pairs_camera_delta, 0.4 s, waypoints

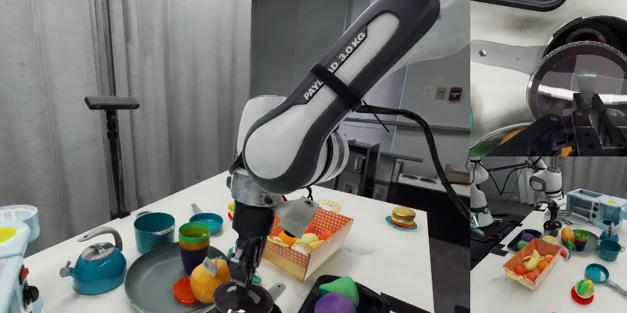R 16 242 498, -12 98 13, -43 7 -90, 11. Camera 477, 4 -96 -27

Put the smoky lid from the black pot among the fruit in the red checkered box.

position x=+52 y=-80 z=+49 rotation rx=+1.8 ry=+0.7 rz=-1.4 grip=-11
